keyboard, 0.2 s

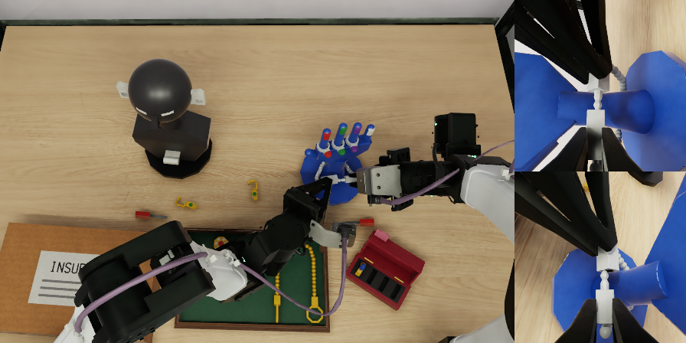R 188 791 332, -76 60 24, -11 -49 87, 11. L 129 796 320, 60 19 78, 3 97 -26, 11. Camera 871, 1 92 40, 100 -1 0

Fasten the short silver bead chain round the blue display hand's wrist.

R> x11 L> x11
